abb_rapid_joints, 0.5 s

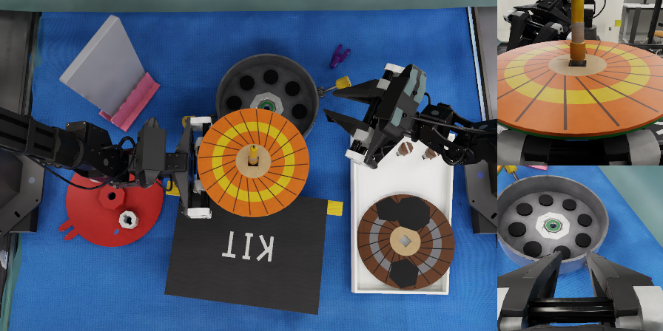R joints -3 -7 65 43 -36 -37, 105 -130 126, 45 77 -45, 89 -41 18, 25. L joints 0 21 51 -1 -78 0, -1 3 137, 1 -100 1, -100 -1 1, 7. Camera -141 -7 792, 21 2 -98, 1 -100 -2
T_ROB_R: MoveAbsJ [-3.4,-7.2,65.1,43.2,-36.2,-37.0], vmax, fine, tool0;
T_ROB_R: g_MoveTo 25.1;
T_ROB_L: MoveAbsJ [0.2,20.9,50.6,-0.9,-78.4,0.2], vmax, fine, tool0;
T_ROB_L: g_MoveTo 7.0;

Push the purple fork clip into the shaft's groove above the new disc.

T_ROB_R: MoveAbsJ [-24.4,-7.3,53.7,31.7,-4.1,-8.8], vmax, fine, tool0;
T_ROB_R: g_MoveTo 25.7;
T_ROB_L: g_MoveTo 0.0;
